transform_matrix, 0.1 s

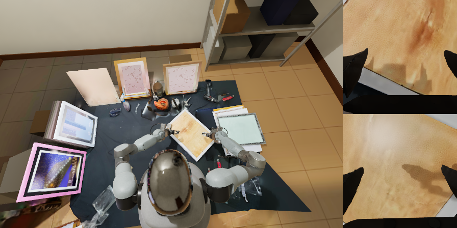R 411 -369 75, 29 20 -94, -37 -88 -30, 92. L 483 -65 92, 32 -54 -78, -34 -83 43, 92. Camera 60 -11 1523, 39 -2 -92, -7 -100 -1
right matrix: 0.884 -0.367 0.290 0.411 -0.431 -0.879 0.201 -0.369 0.181 -0.303 -0.936 0.075; gripper: 0.092
left matrix: 0.885 -0.344 0.315 0.483 -0.133 -0.834 -0.536 -0.065 0.447 0.432 -0.783 0.092; gripper: 0.092

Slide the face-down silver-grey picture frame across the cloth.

right matrix: 0.859 -0.461 0.222 0.367 -0.501 -0.846 0.183 -0.401 0.103 -0.268 -0.958 0.076
left matrix: 0.806 -0.436 0.402 0.533 -0.186 -0.830 -0.527 -0.016 0.563 0.350 -0.749 0.082
